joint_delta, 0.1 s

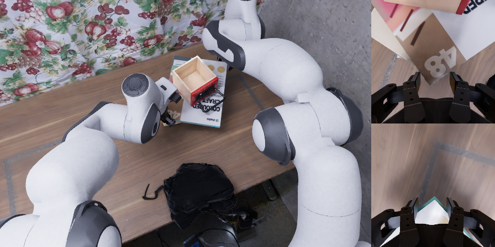R joints -11 42 -2 -75 4 122 13, 743 -421 175, 9 1 -100, -95 -29 -9, 45. L joints -1 34 -31 -104 16 149 -14, 622 -111 152, 19 -25 -95, -92 -38 -8, 46. Camera 105 37 1043, 45 -20 -87, -41 -91 0

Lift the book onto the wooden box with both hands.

R532543518593508441537465 L561496456489459541573465
